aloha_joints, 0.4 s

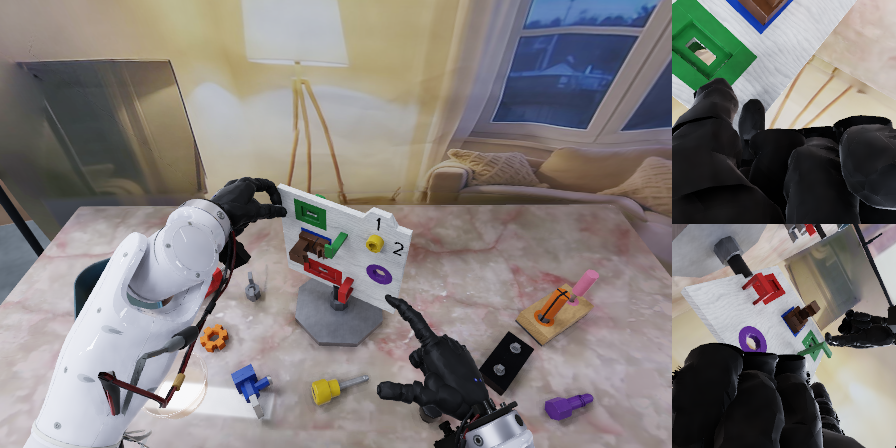R joints -122 -63 78 -113 -43 -16 -21, 340 -90 197, 19 97 -12, -98 18 -7, 96, tips -63 -92 178, -64 -214 185, -18 -134 104, -4 -136 98, 14 -135 95. L joints 73 -73 -74 -104 39 30 -25, 568 84 291, 35 -92 -16, 88 39 -26, 11, tips 16 146 189, 15 165 178, 1 131 108, 14 131 99, 30 132 94. Camera 91 -13 720, 71 0 -71, 1 -100 0
[1.273, -1.282, -1.288, -1.817, 0.679, 0.527, -0.429, 0.12, 0.016, 0.146, 0.189, 0.015, 0.165, 0.178, 0.001, 0.131, 0.108, 0.014, 0.131, 0.099, 0.030, 0.132, 0.094, -2.133, -1.102, 1.369, -1.970, -0.742, -0.272, -0.358, 1.00, -0.063, -0.092, 0.178, -0.064, -0.214, 0.185, -0.018, -0.134, 0.104, -0.004, -0.136, 0.098, 0.014, -0.135, 0.095]

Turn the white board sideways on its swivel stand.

[1.038, -1.299, -1.267, -1.481, 0.579, 0.251, -0.496, 0.13, 0.016, 0.146, 0.189, 0.015, 0.165, 0.178, 0.001, 0.131, 0.108, 0.014, 0.131, 0.099, 0.030, 0.132, 0.094, -2.133, -1.102, 1.369, -1.970, -0.742, -0.272, -0.358, 1.00, -0.063, -0.092, 0.178, -0.064, -0.214, 0.185, -0.018, -0.134, 0.104, -0.004, -0.136, 0.098, 0.014, -0.135, 0.095]
